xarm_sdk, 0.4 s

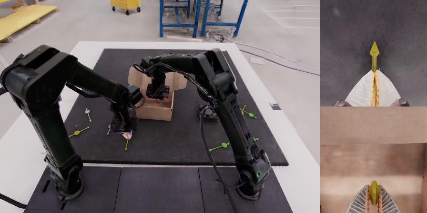R 410 10 60, 22 2 -98, -13 -99 -5, 10. L 222 136 27, 0 -5 -100, -3 -100 5, 2. Camera -220 2 629, 72 0 -69, 0 -100 0
right.set_servo_cartesian([409.5, 10.4, 59.9, -177.2, -12.3, -8.0])
right.set_gripper_position(90)
left.set_servo_cartesian([221.8, 136.3, 27.1, 176.9, 0.0, -1.6])
left.set_gripper_position(17)

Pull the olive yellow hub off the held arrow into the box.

right.set_servo_cartesian([399.3, -2.9, 45.2, -181.1, -10.0, -6.2])
right.set_gripper_position(0)
left.set_servo_cartesian([216.4, 148.4, 20.0, 180.2, 0.6, -1.5])
left.set_gripper_position(0)
